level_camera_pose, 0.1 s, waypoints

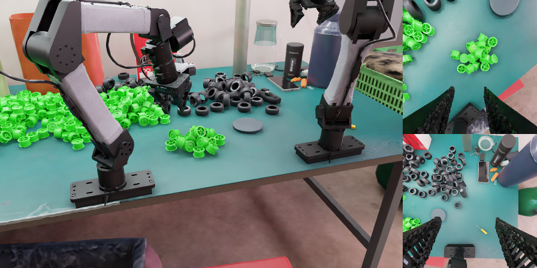R 337 225 1158, -13 88 46, 95 -2 30, 94. L -75 392 879, 16 96 22, 86 -3 -50, 53. Camera 547, 0 48 88, 100 0 0
R584556539487588546595498530094 L481598470516596522586497450053

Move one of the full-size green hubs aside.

L486609468511598517584500446052
